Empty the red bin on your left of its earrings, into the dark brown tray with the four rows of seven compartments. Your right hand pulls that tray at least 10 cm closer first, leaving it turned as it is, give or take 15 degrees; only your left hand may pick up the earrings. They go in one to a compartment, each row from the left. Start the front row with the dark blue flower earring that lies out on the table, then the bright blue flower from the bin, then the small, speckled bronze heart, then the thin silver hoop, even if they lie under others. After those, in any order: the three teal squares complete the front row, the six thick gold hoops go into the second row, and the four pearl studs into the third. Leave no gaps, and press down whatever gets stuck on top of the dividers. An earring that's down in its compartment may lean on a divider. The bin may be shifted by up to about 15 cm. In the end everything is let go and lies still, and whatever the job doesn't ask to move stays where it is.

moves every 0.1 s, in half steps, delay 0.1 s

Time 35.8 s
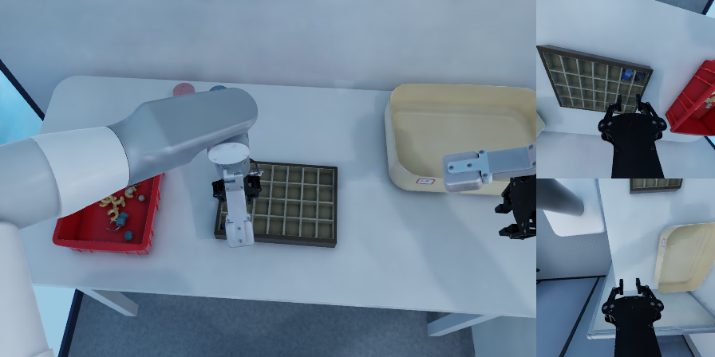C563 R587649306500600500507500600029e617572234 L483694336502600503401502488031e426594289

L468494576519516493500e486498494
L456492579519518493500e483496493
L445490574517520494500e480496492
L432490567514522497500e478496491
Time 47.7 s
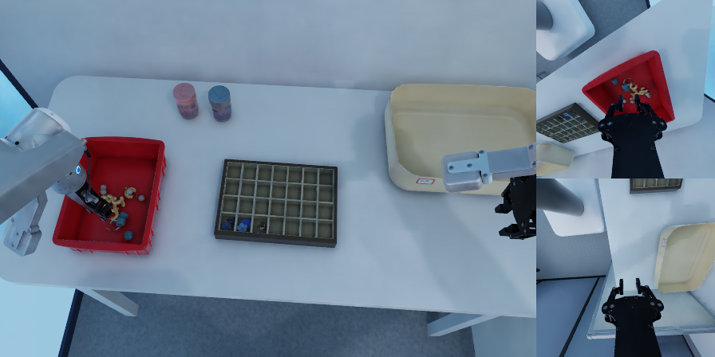C563 R587649306500600500507500600029e617572234 L416691327499600501414499550028e392588262

L500556500e490548512
L498556501e487556506
L500560496
L497550495
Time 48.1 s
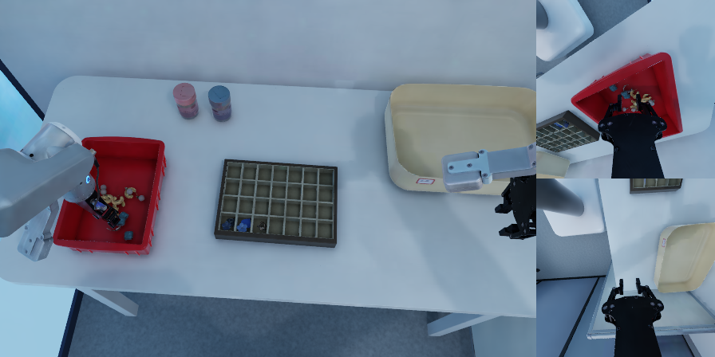C563 R587649306500600500507500600029e617572234 L416702327499600500413499550031e392596264

L499536498
L502526499e493528499
L502522499e491530495
L501520497
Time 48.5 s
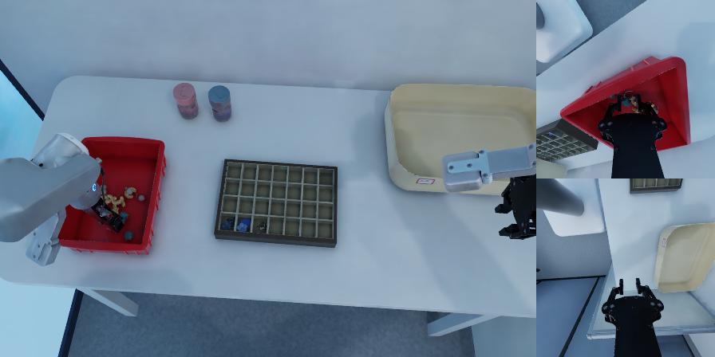C563 R587649306500600500507500600029e617572234 L416708327499600500414499550031e392600266

L498518496
L498514501
L500512500
L501510502
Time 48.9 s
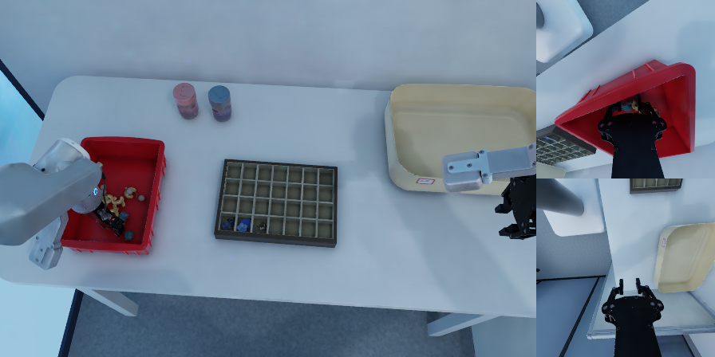C563 R587649306500600500507500600029e617572234 L416711327500600500413500550031e391603266

L501510502
L501506502502500499495e496512497
L501504502502500499495e496512495
L501504497499498498492
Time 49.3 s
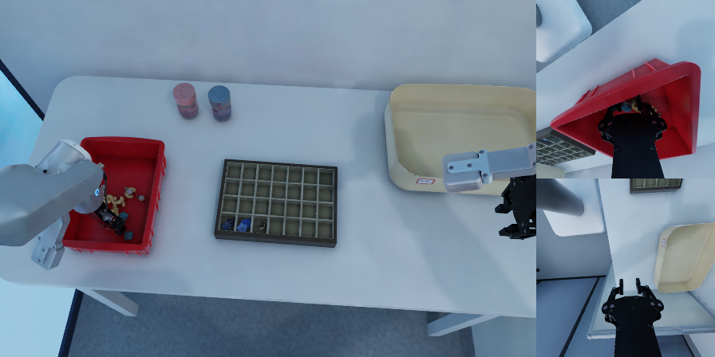C563 R587649306500600500507500600029e617572234 L416712327500600501413499550029e391604266

L500504496497500499492
L499504498500500500492
L498504501500500500492
L502490499500500500495
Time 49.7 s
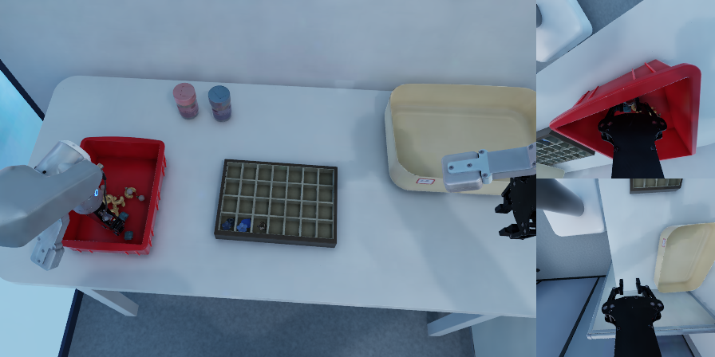C563 R587649306500600500507500600029e617572234 L416712327500600501413500550024e391604265

L501476497500500500495
L507448501500500500506
L512426505
L520420508
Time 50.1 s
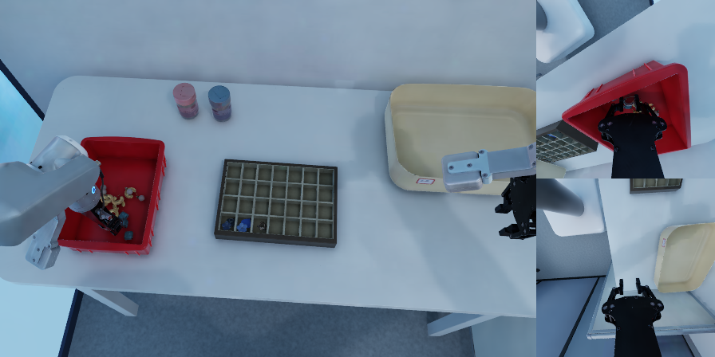C563 R587649306500600500507500600029e617572234 L416706326499600499413500549024e390602264

L521422507
L525428506
L525432506
L514458506
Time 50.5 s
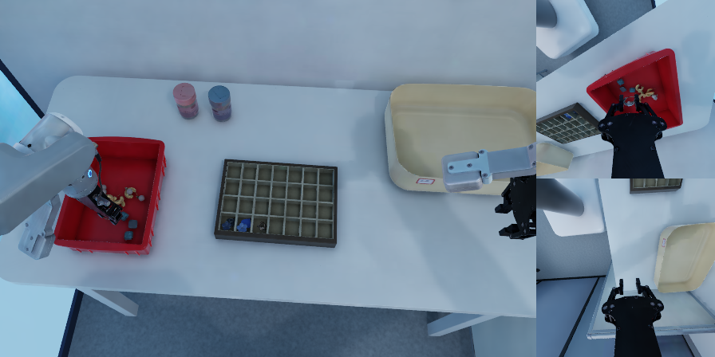C563 R587649306500600500507500600029e617572234 L421692326501600499413501549024e390596262

L504482507
hold
hold
hold
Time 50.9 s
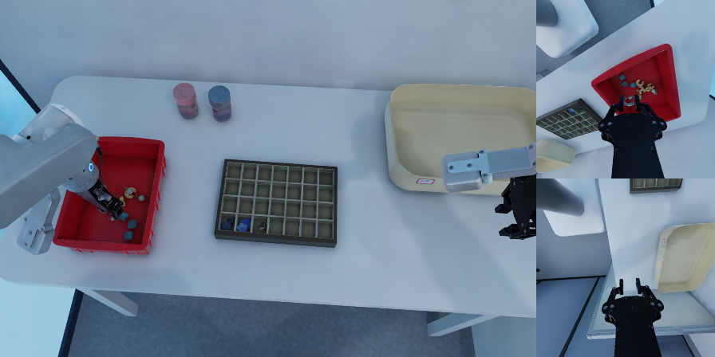C563 R587649306500600500507500600029e617572234 L422688326500600500413500549024e391592262

hold
L507498505e505498506
L531500518503504501500e519494522
L564500535505508502500e540490545
L600504545505512502500e560488564
L629512546505514502500e583492578
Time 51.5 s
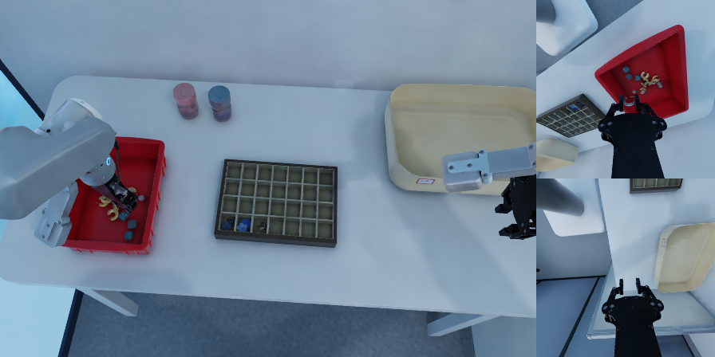C563 R587649306500600500507500600029e617572234 L431688331500600502414498552024e397591268

L657522534504514503500e599500583
L678530518501514502500e611508581
L690536496500514500500e620516573
L686540471497512499500e618522560
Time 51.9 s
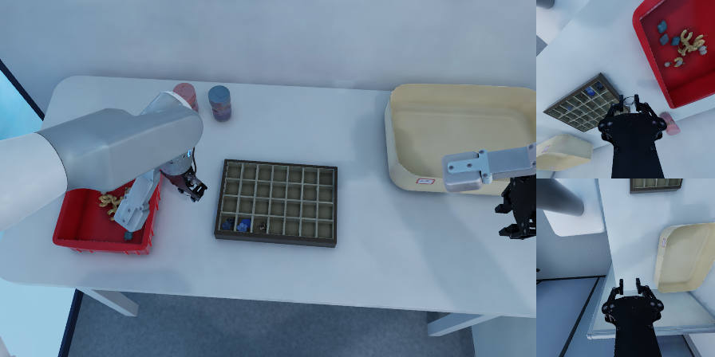C563 R587649306500600500507500600029e617572234 L463692337499600505419496558024e416591283

L673542453493510499500e611528546
L645538447493508499500e598528532
L611530450494508501500e577524520
L567518465496506500500e547516510
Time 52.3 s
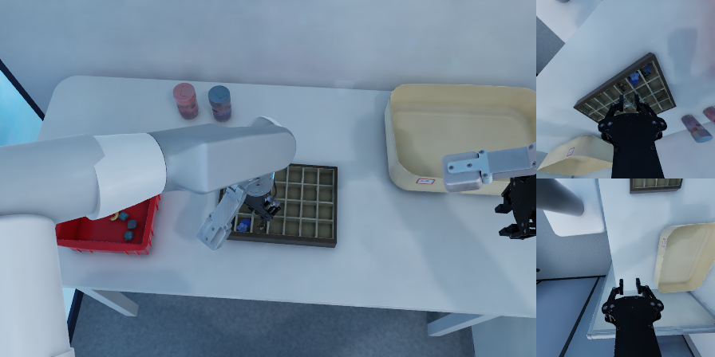C563 R587649306500600500507500600029e617572234 L495699328500600501422499562024e436595291

L531508485e518508505
L506502499
hold
hold
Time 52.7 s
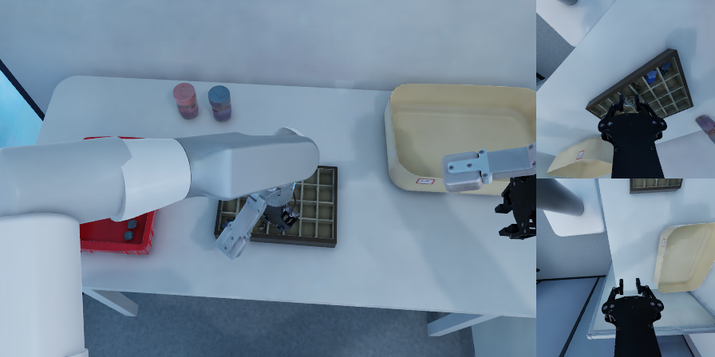C563 R587649306500600500507500600029e617572234 L501701325500600500423500564024e441597292

hold
L500510500
L499518498
L499520498
L499518498
L500516500
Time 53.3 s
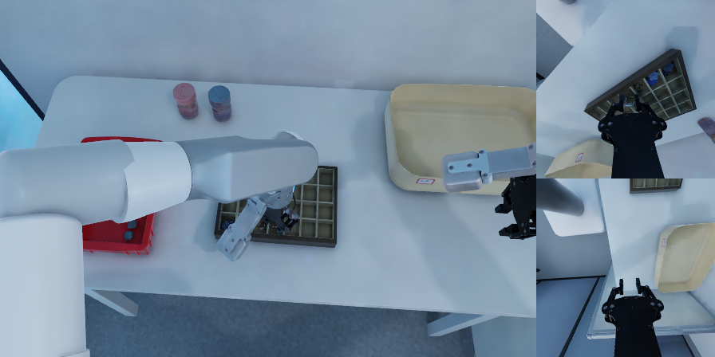C563 R587649306500600500507500600029e617572234 L501703325500600500423500564024e441598293

L499514498
L499508498500498500514e509496500
L499506498500500500511e509494500
L499500503501500502507
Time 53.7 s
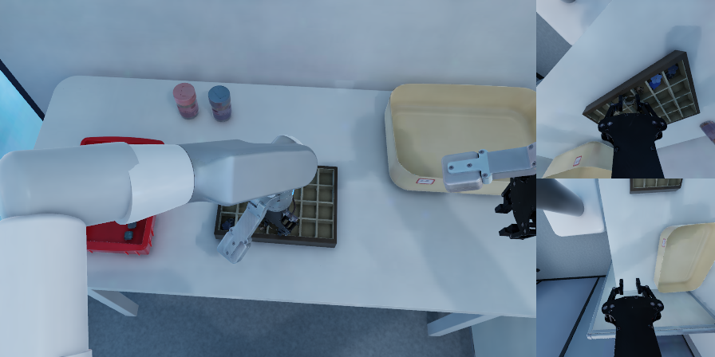C563 R587649306500600500507500600029e617572234 L501706325501600500423501563030e442599293

L498498501
L498480501
L496462502
L487442504
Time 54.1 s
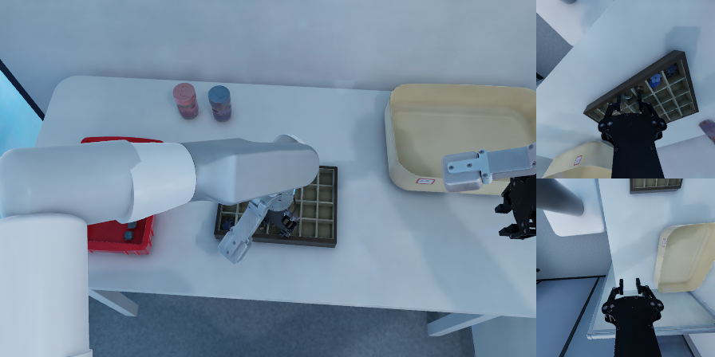C563 R587649306500600500507500600029e617572234 L501704325500600500423500563034e442597293

L480430505
L486452507
L495480504
hold
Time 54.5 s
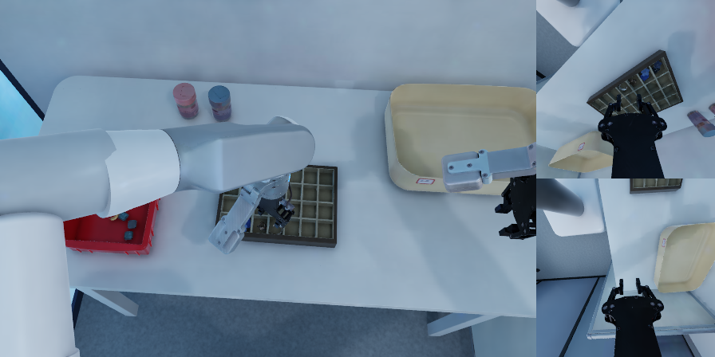C563 R587649306500600500507500600029e617572234 L498694326500600500422500563034e439591291

hold
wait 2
L477498511500496500500e488498497
L417490536502480504500e456486488
L342482559505460506500e420474472
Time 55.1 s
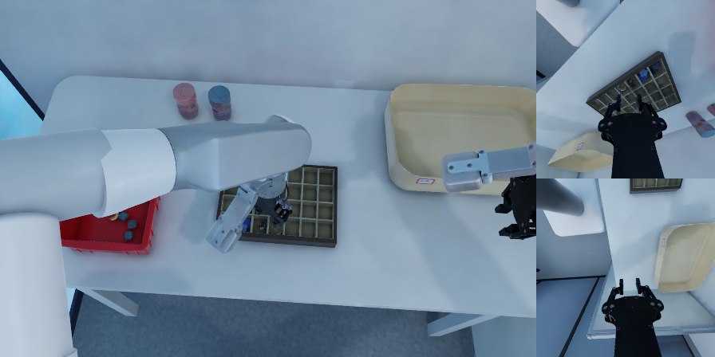C563 R587649306500600500507500600029e617572234 L495694327500600500421500561034e436590290

L284476563505446506500e389468454
L255474544504438503500e374472437
L260480515502436499500e374480424
L295490487501442493500e388490421
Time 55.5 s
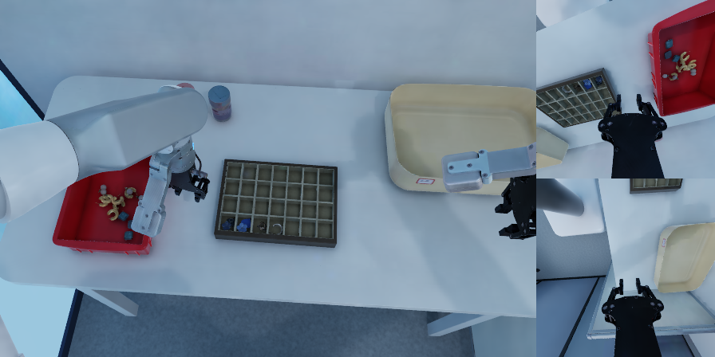C563 R587649306500600500507500600029e617572234 L453690336496600501404496528034e416585281

L346500471500454491500e415498430
L407504474499470494500e449502454
L465502488498486496500e482498482
L495500498e502492499
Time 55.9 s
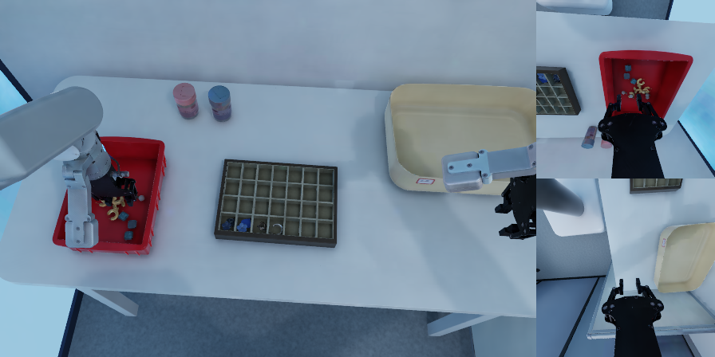C563 R587649306500600500507500600029e617572234 L426690332500600500400500500034e400585269

Le508490503
Le508490503
Le508490503
L499520489500502500495
L499542476500502500495
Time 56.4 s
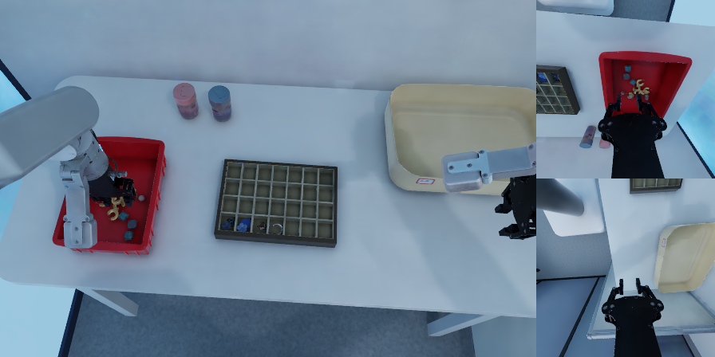C563 R587649306500600500507500600029e617572234 L425690332500600500400500500033e399586268

L500554464499500498494e468544485
L499554462e464552482
L502556463
L502556463499502498500
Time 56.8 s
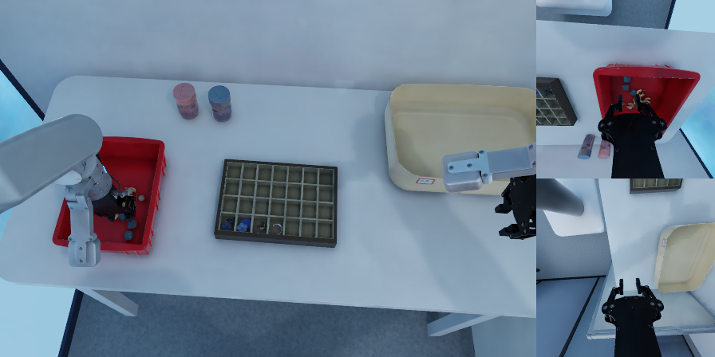C563 R587649306500600500507500600029e617572234 L424699327500600501400500500027e394593266

L504552476
L503548488e489548501
L502538495e488550499
L501532493
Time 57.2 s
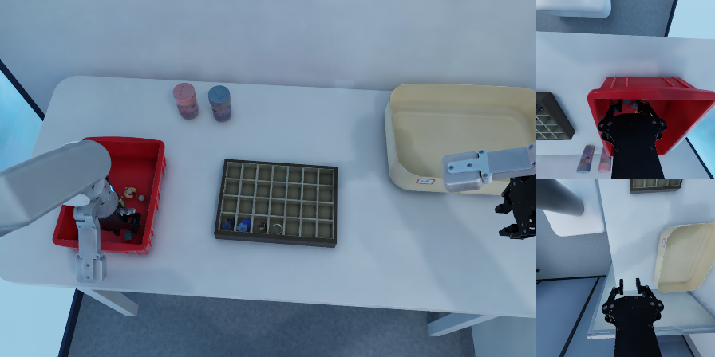C563 R587649306500600500507500600029e617572234 L425708323500600501400500502027e392599266

L500522496
L500512500
L501506502500498500495e492526493
L501504502500500500495e489528492
